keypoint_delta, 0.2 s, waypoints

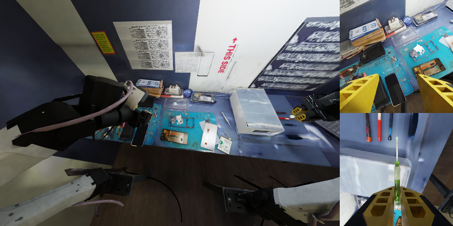R 525 380 201, 2 100 9, 1 9 -100, 6. L -138 330 224, 30 73 61, 83 12 -54, 66. Camera 554, -5 85 53, 100 5 0

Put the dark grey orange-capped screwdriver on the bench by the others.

R537511502534501478530497490 L501487506478513507456513486
